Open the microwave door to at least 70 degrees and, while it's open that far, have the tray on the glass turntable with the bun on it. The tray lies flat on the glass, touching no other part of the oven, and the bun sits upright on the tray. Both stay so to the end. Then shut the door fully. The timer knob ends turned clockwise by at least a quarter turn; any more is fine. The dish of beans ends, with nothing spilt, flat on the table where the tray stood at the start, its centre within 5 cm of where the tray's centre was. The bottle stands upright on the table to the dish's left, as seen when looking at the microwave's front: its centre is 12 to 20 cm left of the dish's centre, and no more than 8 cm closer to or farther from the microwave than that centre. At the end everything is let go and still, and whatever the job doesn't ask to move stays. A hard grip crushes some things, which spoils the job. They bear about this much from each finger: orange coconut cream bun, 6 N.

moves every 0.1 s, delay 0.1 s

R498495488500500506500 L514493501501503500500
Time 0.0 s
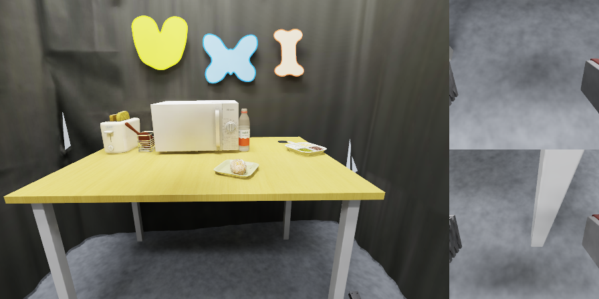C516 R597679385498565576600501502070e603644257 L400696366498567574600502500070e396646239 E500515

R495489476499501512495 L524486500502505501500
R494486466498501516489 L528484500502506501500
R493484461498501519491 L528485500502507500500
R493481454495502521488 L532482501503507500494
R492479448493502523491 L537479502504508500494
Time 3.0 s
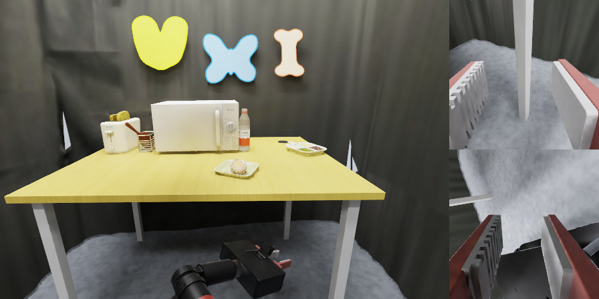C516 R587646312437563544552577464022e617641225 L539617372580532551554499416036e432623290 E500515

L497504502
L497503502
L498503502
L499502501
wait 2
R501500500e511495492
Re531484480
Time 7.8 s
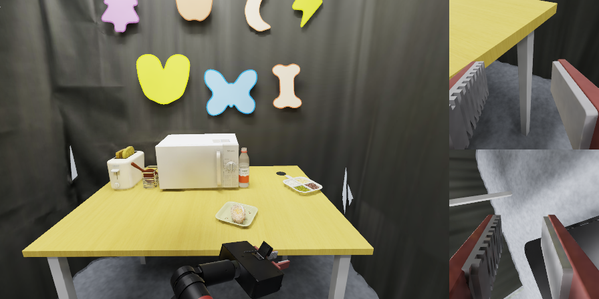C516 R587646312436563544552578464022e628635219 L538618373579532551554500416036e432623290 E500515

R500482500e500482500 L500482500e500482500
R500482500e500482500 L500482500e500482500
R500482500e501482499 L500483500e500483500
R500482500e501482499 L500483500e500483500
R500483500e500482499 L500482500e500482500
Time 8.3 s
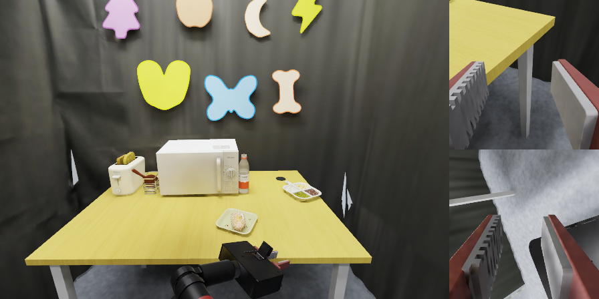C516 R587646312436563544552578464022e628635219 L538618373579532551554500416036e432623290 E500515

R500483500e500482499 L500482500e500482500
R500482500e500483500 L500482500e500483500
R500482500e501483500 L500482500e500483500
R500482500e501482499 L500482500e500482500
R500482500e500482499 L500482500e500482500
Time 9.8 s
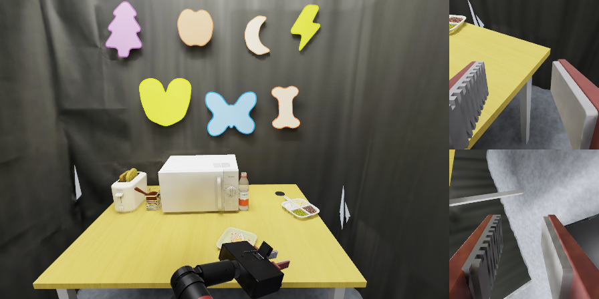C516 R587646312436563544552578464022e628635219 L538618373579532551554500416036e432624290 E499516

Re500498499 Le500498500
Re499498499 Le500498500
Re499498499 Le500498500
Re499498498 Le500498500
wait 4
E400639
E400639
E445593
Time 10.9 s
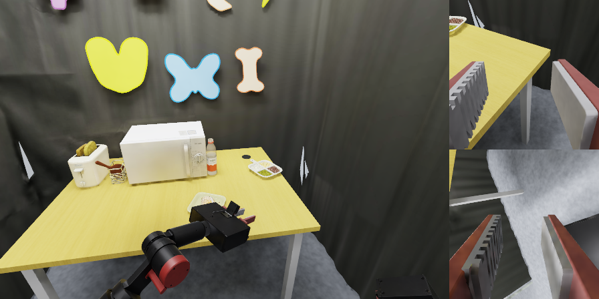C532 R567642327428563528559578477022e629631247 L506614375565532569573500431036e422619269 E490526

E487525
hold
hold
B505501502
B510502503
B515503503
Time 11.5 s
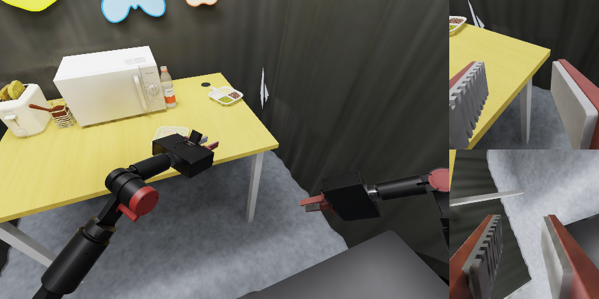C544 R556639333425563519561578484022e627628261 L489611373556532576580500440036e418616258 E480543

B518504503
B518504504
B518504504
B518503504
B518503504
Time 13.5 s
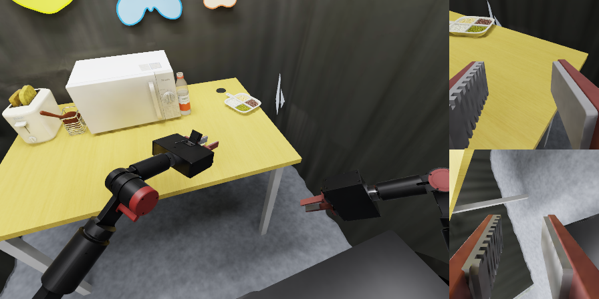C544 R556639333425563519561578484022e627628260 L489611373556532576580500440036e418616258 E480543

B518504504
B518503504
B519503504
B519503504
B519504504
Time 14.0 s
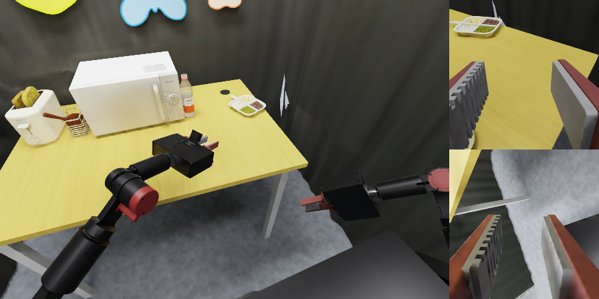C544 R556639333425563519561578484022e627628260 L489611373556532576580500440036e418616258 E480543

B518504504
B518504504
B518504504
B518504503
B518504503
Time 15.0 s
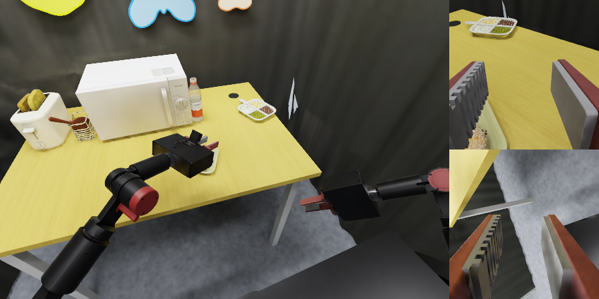C544 R556639333425563519561578484022e627628261 L489611373556532576580500440036e418616258 E480543

B519503504
B519503504
B518504504
B518504504
B518504504
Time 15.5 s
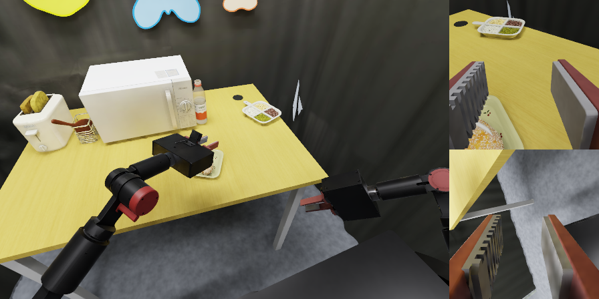C544 R556639333425563519561578484022e627628260 L489611373556532576580500440036e418616258 E480543

B518504504
B518504504
B518504504
B518504504
B518503504
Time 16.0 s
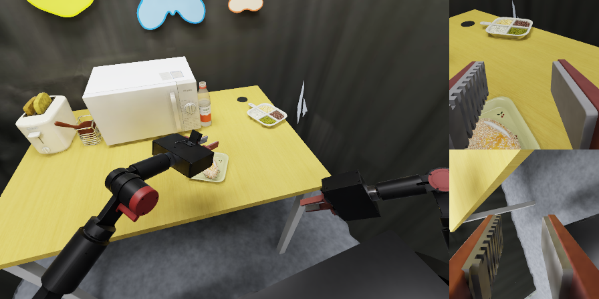C544 R556639333425563519561578484022e627628261 L489611373556532576580500440036e418616258 E480543

B519503504
B519503504
B519504504
B518504503
B518504503
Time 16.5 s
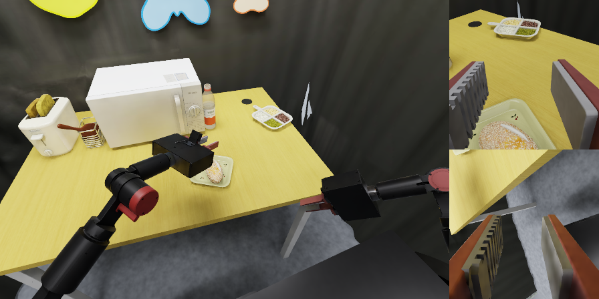C544 R556639333425563519561578484022e627628260 L489611373556532576580500440036e418616258 E480543

B518504504
B518504504
B518504504
B518504504
B518503504
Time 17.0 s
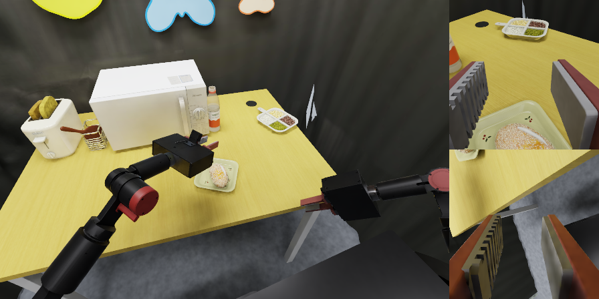C544 R556639333425563519561578484022e627628261 L489611373556532576580500440036e418616258 E480543

B518503504
B519503504
B519504504
B519504504
B518504504
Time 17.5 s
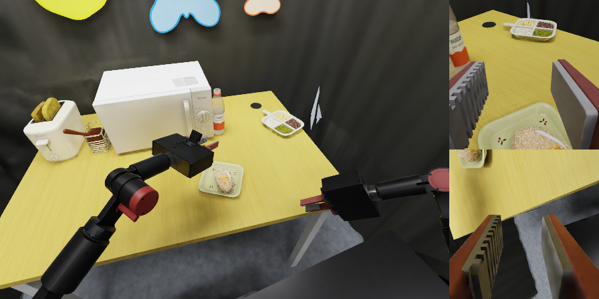C544 R556639333425563519561578484022e627628260 L489611373556532576580500441036e418616258 E480543

B518504504
B518504504
B518504504
B518504504
B518503504
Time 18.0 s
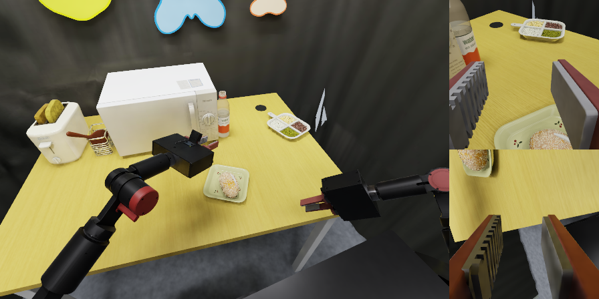C544 R556639333425563519561578484022e627628260 L489611373556532576580500441036e418616258 E480543

B518503504
B518503504
B519504504
B519504504
B519504503
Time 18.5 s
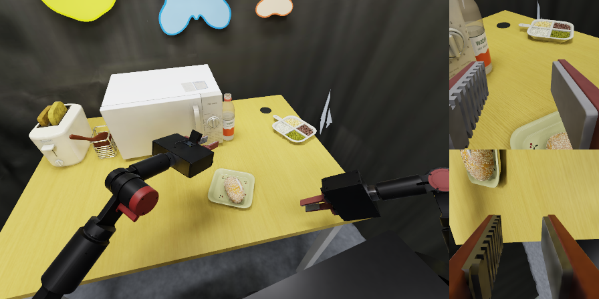C544 R556639333425563519561578484022e627628260 L489611373556532576580500441036e418616258 E480543

B518504504
B518504504
B518504504
B518503504
B518503504
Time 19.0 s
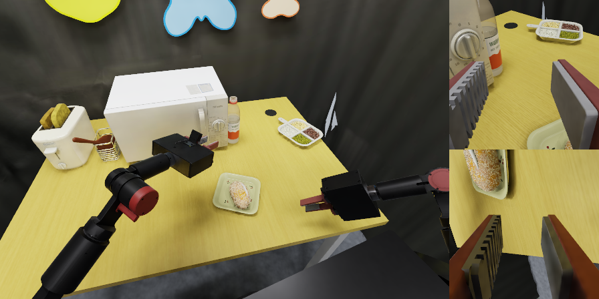C544 R556639333425563519561578484022e627628260 L489611373556532576580500441036e418616258 E480543

B518503504
B518504504
B519504504
B519504504
B519504504
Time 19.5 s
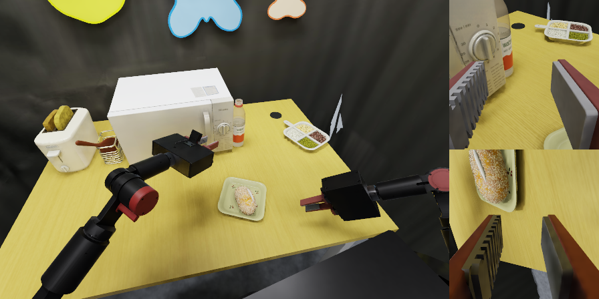C544 R556639333425563519561578484022e627628260 L489611373556532576580500441036e418616258 E480543

B518504503
B518504503
B518503504
B518503504
B518503504
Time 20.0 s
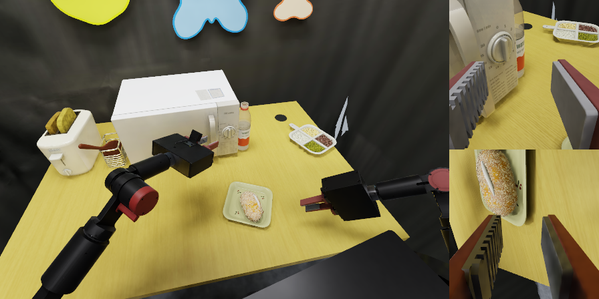C544 R556639333425563519561578484022e627628260 L489611373556532576580500441036e418616258 E480543

B518504504
B518504504
B519504504
B519504504
B519504504
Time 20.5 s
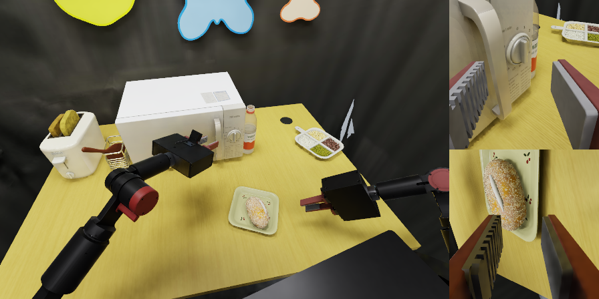C544 R556639333425563519561578484022e627628260 L489611373556532576580500441036e418616258 E480543

B518504504
B518503504
B513502503
B508501501
hold
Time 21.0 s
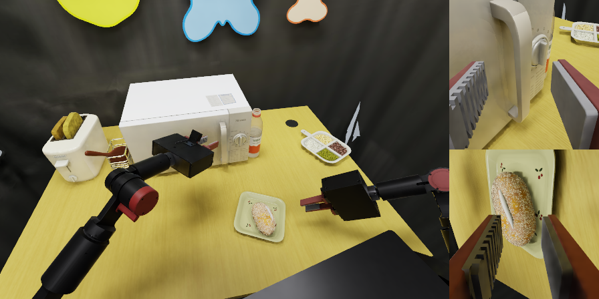C544 R556639333425563519561578484022e627628260 L489611373556532576580500441036e419616258 E480543

hold
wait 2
R494511500 L509505508
R489522500 L517512515
R486529500 L519514518
R484532500 L519511519
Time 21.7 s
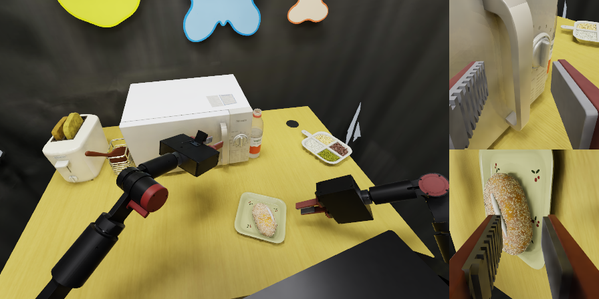C544 R552645333425563520561578485022e624629258 L493615377556533576580499441036e421614260 E480543

R485526500 L515507516
R486519501 L512504513
R487511502 L507502509501500501490
R488505503 L504500505501500501490e496492507
R492504503500501500492 L502500502500500500480e493494506
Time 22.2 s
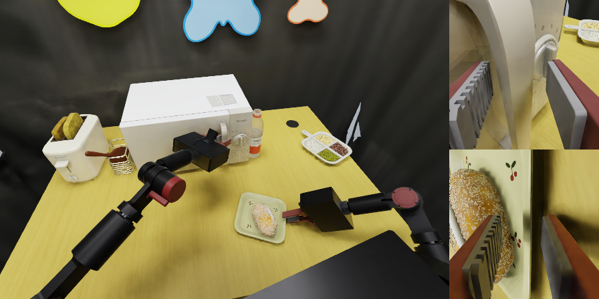C544 R545656333425563519561577484022e618632254 L500618385556532576580500441028e427607264 E480543

R495504501500501500492 L501499501500501500484
R499504500500500500482 L500500501500500500481
R503504500500500500485 L500499500500500500481
R502502499500500500494 L500499500500500500482
hold
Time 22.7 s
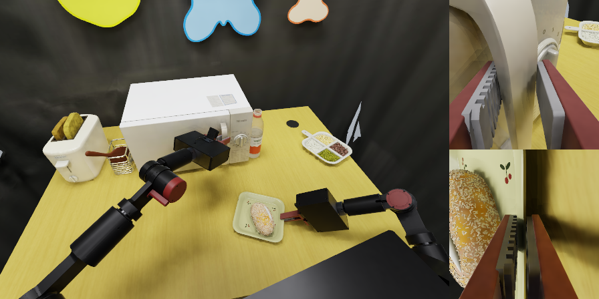C544 R543658334425563520561578485005e616633254 L500618385556532576580500441019e425606265 E480543

hold
hold
R502492499500500501497 L500500487500503500490
R503483498501501502497 L500500474500506500490
R502486499 L498501462500509500490
R501492499 L496502454500510500490
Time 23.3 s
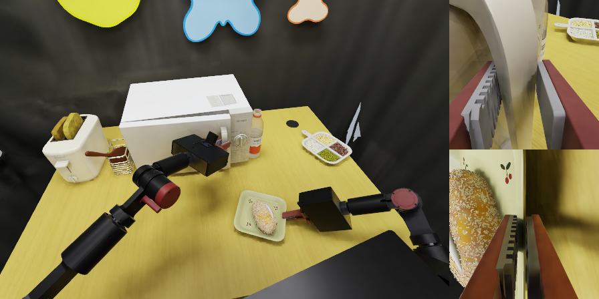C544 R544655333424562521560579484005e617632253 L500618377561533572576500436019e419610263 E480543

R502494498500501500497 L491503453500511501490
R503494498 L489503453500511501490
R503494498500502501497 L485502454500511500490e473517479
R504493497 L482503454499511500490e474516478
R504493497501503500497 L480502456499511500490
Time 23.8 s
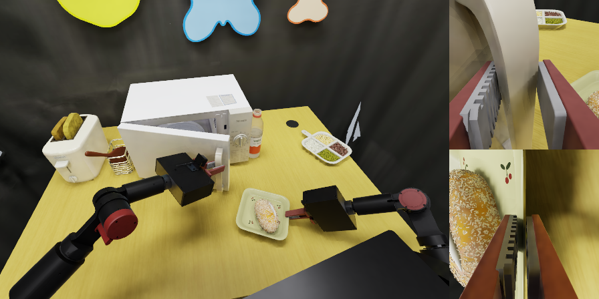C544 R546651332424562523559579482005e618631252 L495618352575532558561500421020e401619254 E480543

R503493497501503500497 L477502457500511501490
R501494497500503500497 L474502459500510501490e465503481
R499493498500503500497 L472501461500511500490e468501480
R497493499500503500497 L469501463500511500490
R495494501500504500497 L466502464500511501490
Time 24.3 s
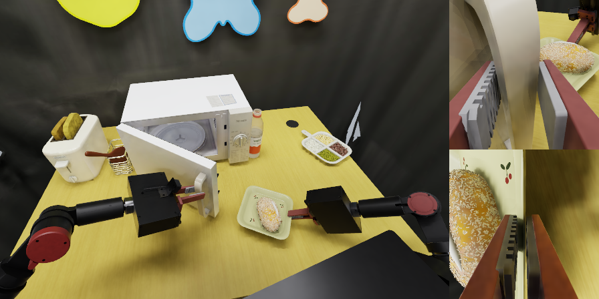C544 R547648331426562527558579479005e617631248 L482618329585532541544500410020e381621244 E480543

R490493502500505500497 L465500466500511500490
R486491503501505500497 L463501468499511500490
R473489508501508500497 L460501471500511501490
R461488513500510500497 L458500474500511501490
R455488516501509501497 L458500477500511500490e484492488
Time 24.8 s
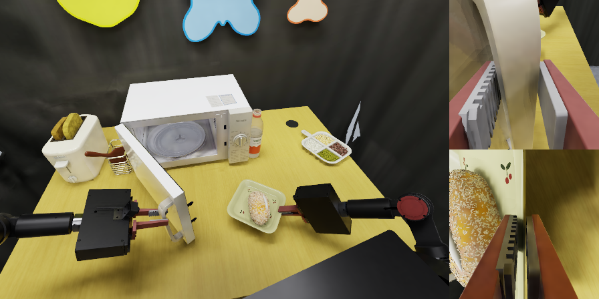C544 R537644333430562536555578471005e609634249 L462618312592532523524500403020e364615235 E480543

R453489517501509501497 L457499480500511500490e488492491
R453490518501509500497 L463499485500509500490
R452491518502508500497 L470499488500507500490
R452492517501507500497 L484500494500504500490
R453492517500507500497 L495500498
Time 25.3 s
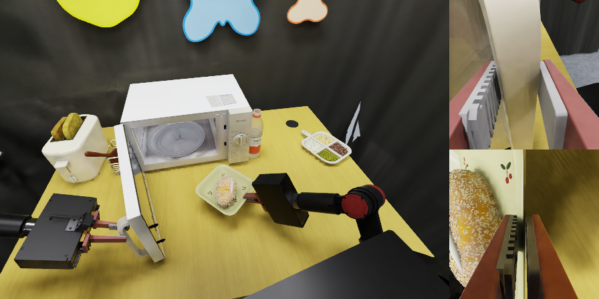C544 R512640342437561548549579463005e584639257 L443618303594533507508500400020e357610231 E480543

R463493514501506501497
R473494510501504501497
R486497505
R496498501
hold
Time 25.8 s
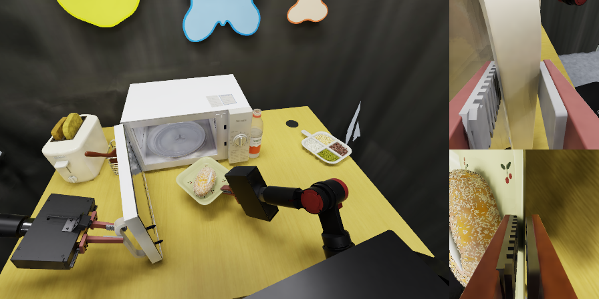C544 R497638347441561553545579460005e568637261 L442618303594533507507500400020e357610231 E480543

hold
R490500508500502500497
R479500515501504500497
R469501522501506500497
R462501527501507501497
R462501532501507501497
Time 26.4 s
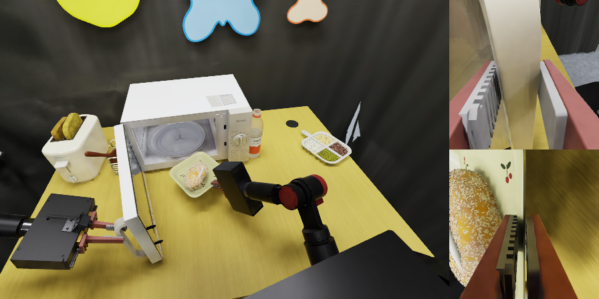C544 R487639355445560558542580457005e560635264 L442618303594533507507500400020e357610231 E480543

R464500535501507500497
R469499537501506500497
R474499538501506500497
R479500541500506500497
R482499542500505500497
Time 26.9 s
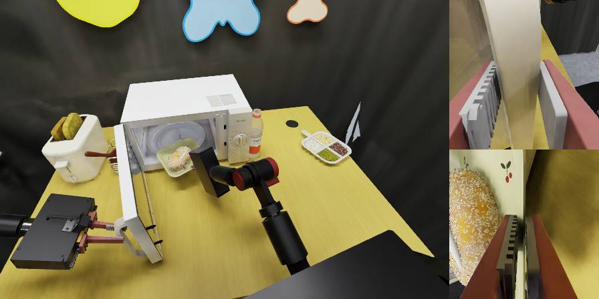C544 R470640374453559565535580452005e545628276 L442618303594533507507500400020e357610231 E480543

R485500540501504500497
R487499537501503500497
R489500534
R490501532500501499497
R493503526
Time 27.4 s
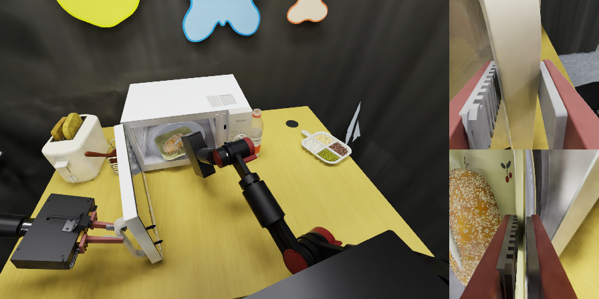C544 R462641394457560568532580450005e539619291 L442618303594533507507500400020e357610231 E480543

R494503521500501500497
R496504513499501500497
R499505507499500499497
R500503504
hold
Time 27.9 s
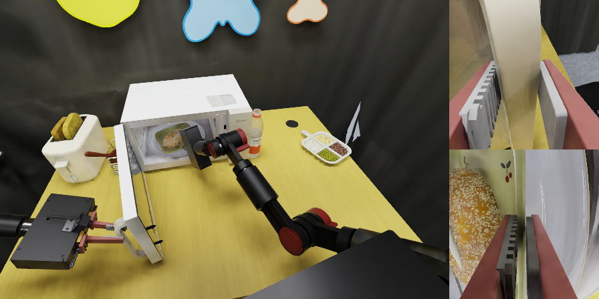C544 R460643402458560568532580449005e537614300 L442618303594533507507500400020e357610231 E480543

hold
hold
R499498501500500500514
R499496502500500500508
R500495501500500500509
R500496499500500500505
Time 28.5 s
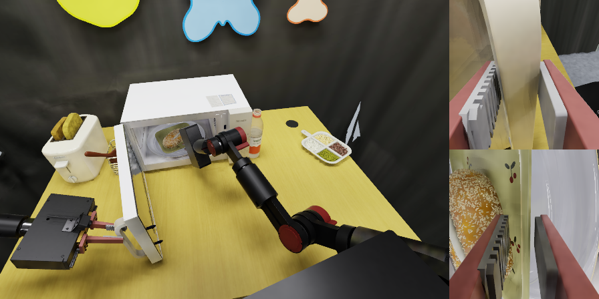C544 R460643403458561568532580449015e537614300 L442618303594533507507500400020e357610231 E480543

R504495493
R507495488
R510493483
R512491479
R517491471
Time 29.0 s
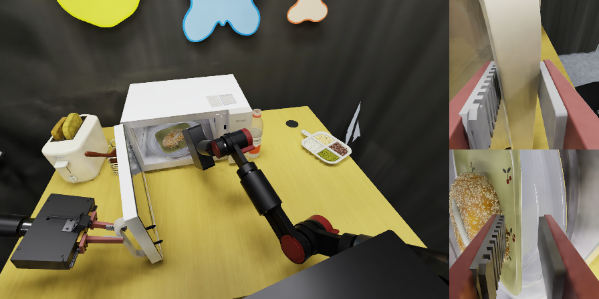C544 R464640398459561568532580449018e539617295 L442618303594533507507500400020e357610231 E480543

R521491464
R524494459
R525495457
R519497466
R513499477
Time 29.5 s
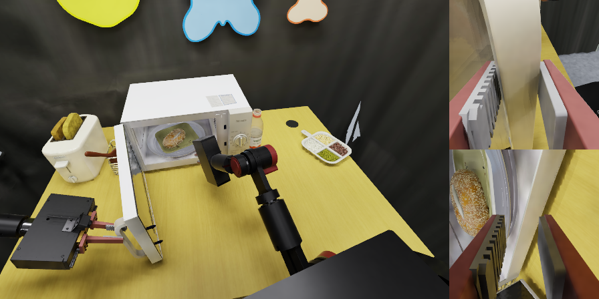C544 R476635378459561568532580449018e543626279 L442618303594533507507500400020e357610231 E480543

R506499489
R501499498
hold
hold
R511497500505495494500 L512500504500497500490
R522495500511491488500 L524500509500494500490
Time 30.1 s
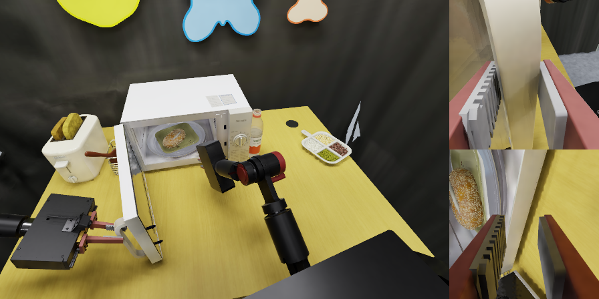C544 R479635374458560568535580451018e546628274 L443618303594533508508500400020e357610231 E480543

R536493500518486481506 L535500514500492500490
R546490499523482475506 L542499518500490500490
R547491501525483472507 L543499522501489500490
R543492501525484471500 L542500525501489500490e528516511
R537492502524485469506 L540499528500489499490e532516513
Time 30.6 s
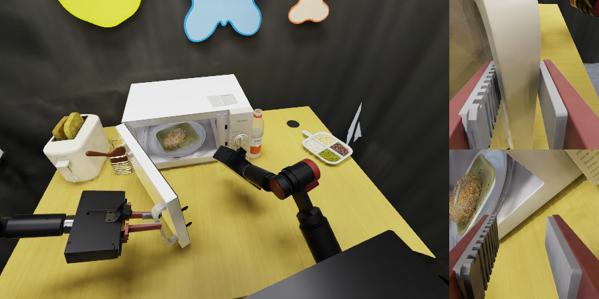C544 R499630374460549578575566497028e570637278 L463618312591533524525500403020e365616235 E480543

R532494503524486468500 L538499531501489500490
R526495503524487467506 L535498532500489500490
R523496503524489466500 L534498535500488500490
R518497504524490465506 L532498538501488499490
R515498504524491463500 L530498539501489499490
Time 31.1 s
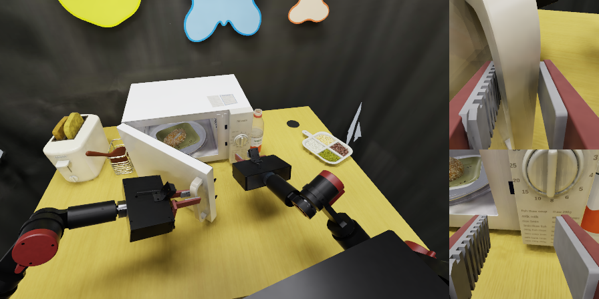C544 R514628375465533588593501537038e596637285 L483618330584533543545500411020e384622243 E480543

R512497504523493462506 L527497541500489500490
R509498505522495462500 L524497543500489500490e551501513
R505499505521496461506 L521497544501489499490e550498512
R503499505521497460505 L520496545501489499490
R501499505520499460506 L516496546500489500490
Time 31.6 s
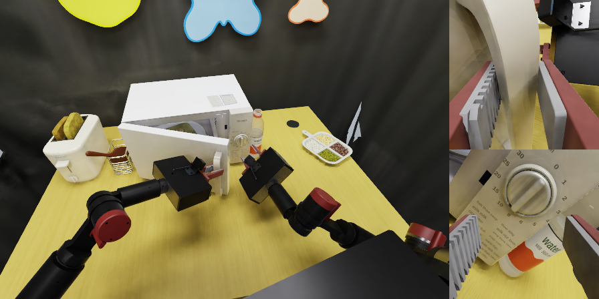C544 R518627377472516595559425530048e606634292 L496618353574532560563500422020e408622252 E480543

R500499506520501460500 L512497547500489500490
R498500506516502465505 L509496547501489499490
R496500504513502471500 L506495547501489499490
R498499502507501485500 L503497538500491500490
R500499500502500497500 L502497528500494500490
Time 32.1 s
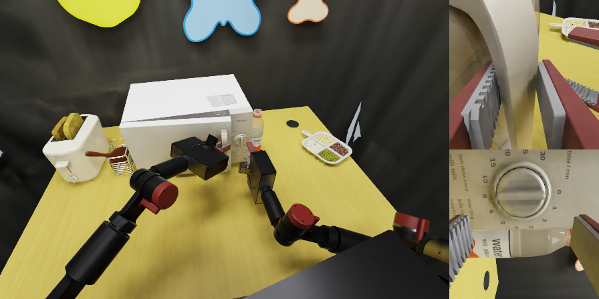C544 R518627380479501598501400501056e604633297 L500618378560532573578500437019e426613260 E480543

R500499500 L501496514501497499490
L500496503
Le495498503
Le495498503
hold
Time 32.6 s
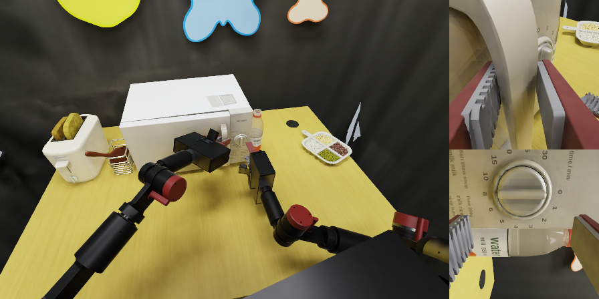C544 R518627380479500598499400500056e603633298 L500618384557532576580500440019e429608263 E480543

hold
hold
hold
R494500510 L500500503
R489500520 L500500506
R490500520499501500500 L500498504500500500514
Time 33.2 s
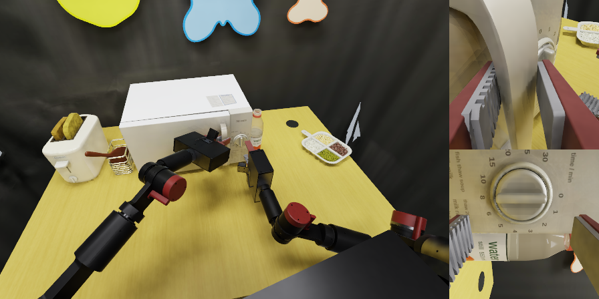C544 R517627383479500598499400500056e602632299 L500618385556532576580500440019e429608263 E480543

R492499517 L500497501
R494499514 L498497497500500500509e490500502
R497499512 L497497493e487504500
R499499507500500500484 L486494483
R499499504500500500484 L478491473
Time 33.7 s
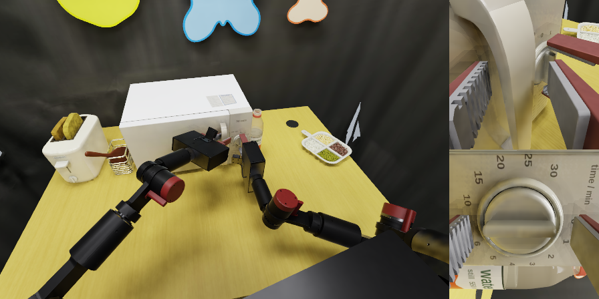C544 R513627391480501598499400501053e598631303 L498616383557532576580500440032e424609263 E480543

R499500502500500500482 L463495471
R500500501500500500488e499502496 L451498470
R500500500500500500489e499502495 L442500470
R500500500500500500489 L437500469
R500499500500500500489 L439500470
